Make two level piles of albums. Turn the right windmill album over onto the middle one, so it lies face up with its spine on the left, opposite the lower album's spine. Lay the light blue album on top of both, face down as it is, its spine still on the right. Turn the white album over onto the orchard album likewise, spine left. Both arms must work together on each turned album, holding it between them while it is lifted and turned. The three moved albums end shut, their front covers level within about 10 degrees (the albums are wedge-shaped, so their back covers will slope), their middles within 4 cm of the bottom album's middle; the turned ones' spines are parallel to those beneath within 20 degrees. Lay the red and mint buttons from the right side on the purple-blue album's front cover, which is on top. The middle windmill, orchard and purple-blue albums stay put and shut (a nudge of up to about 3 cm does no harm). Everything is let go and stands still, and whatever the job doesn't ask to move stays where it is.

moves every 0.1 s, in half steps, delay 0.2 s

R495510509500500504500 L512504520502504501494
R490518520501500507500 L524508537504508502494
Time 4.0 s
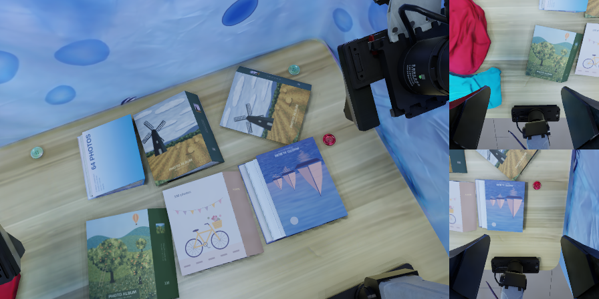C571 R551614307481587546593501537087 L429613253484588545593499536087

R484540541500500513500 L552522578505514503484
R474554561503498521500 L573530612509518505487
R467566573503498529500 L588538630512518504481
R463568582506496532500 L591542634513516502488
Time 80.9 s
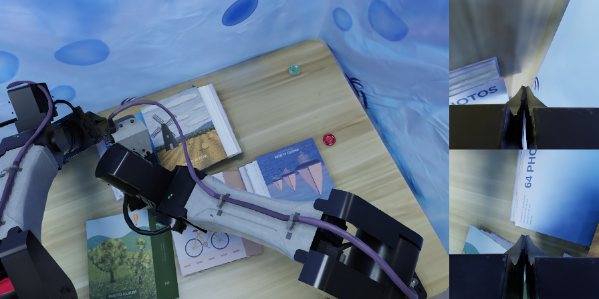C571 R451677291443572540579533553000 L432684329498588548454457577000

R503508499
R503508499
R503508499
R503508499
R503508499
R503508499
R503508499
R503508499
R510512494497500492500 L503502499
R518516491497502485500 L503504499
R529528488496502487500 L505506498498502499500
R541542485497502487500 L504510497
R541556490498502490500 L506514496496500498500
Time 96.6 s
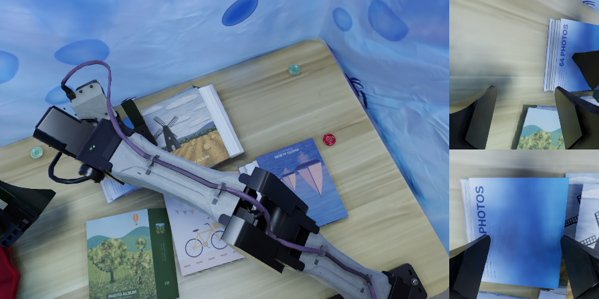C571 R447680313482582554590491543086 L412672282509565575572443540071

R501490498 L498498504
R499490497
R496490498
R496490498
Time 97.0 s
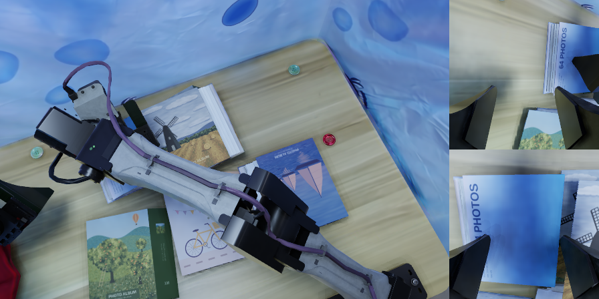C571 R449681313484582554590489543086 L412672283508564576572443540071

R496490500
R497490501
R497490501
R497490501
R497490501
R497490501
R497492501
R497494501
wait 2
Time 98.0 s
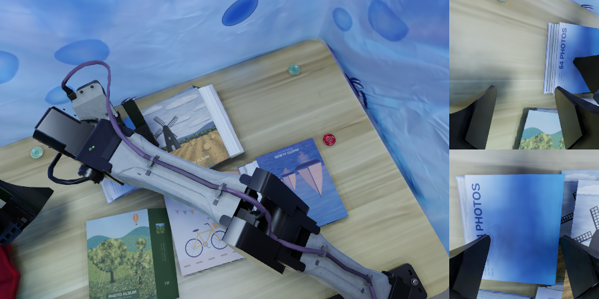C571 R448679313483582555590490543086 L412672283508564576572444540071

hold
R503504499
R508506497
R510512498
R506518501
R498524504497500505500
R497530505496500507500
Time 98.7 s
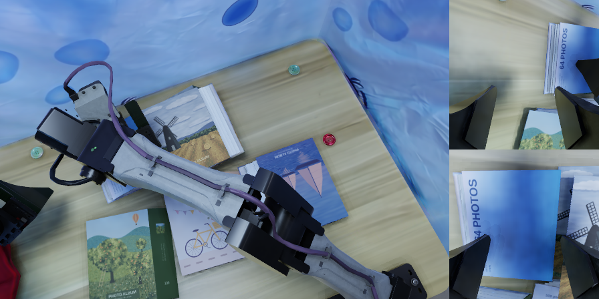C571 R450679312483582554590490543086 L411672283508565576572444540071

R495528504495500511500
R491522500493498514500
R489514503495500513500
R490508506496500512500
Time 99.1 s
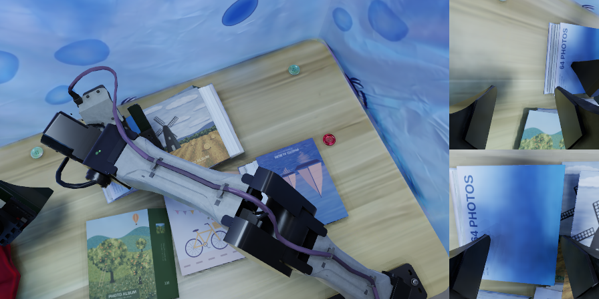C571 R450682311483583553590491544086 L411672283508565576572444540071

R494508508497500510500
R496510507496500507500
R496510507497500505500
R496510507497500505500
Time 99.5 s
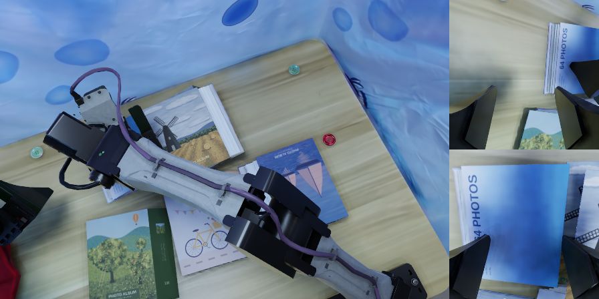C571 R449683311480582553590494544086 L411672283508565576572444540071

R495510504
R497510501
R498504499
hold
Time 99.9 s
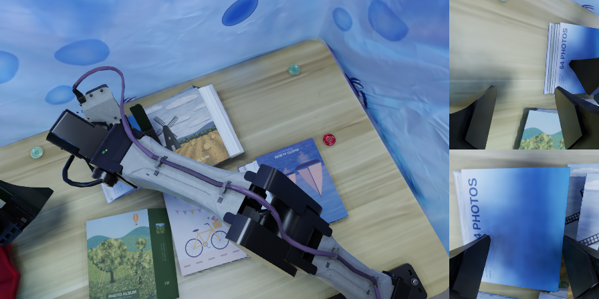C571 R449684312478582552590496544086 L411672283508565576572444540071

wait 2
R494502499498500504500
R487500500497500505500
R478500495495502509500
R469496491495502511500
R460496486494502512500
R453496483494502512500
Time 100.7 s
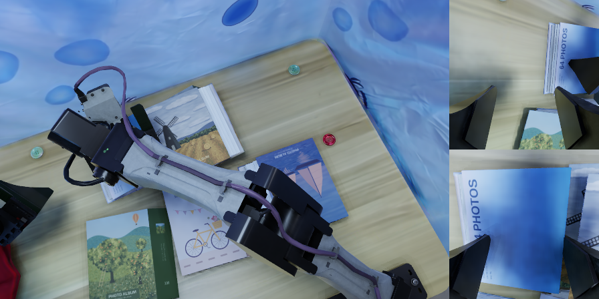C571 R449684312477583552590498543087 L411672283508565576572444540071

R457508483495504509500
R459524475495504502500
R468542470494502495500
R476556472493502487500
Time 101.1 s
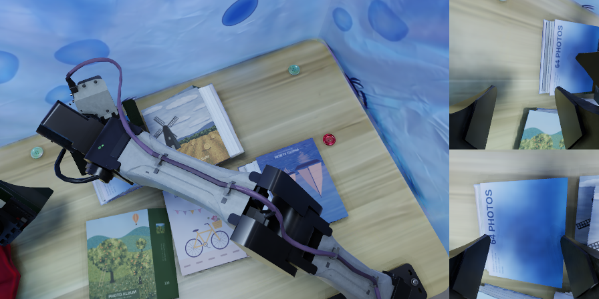C571 R441676312468579552591510540087 L411672283508565576572444540071

R494562477493502483500
R504560484493502483500
R521554490495502479500
R527548496497502479500
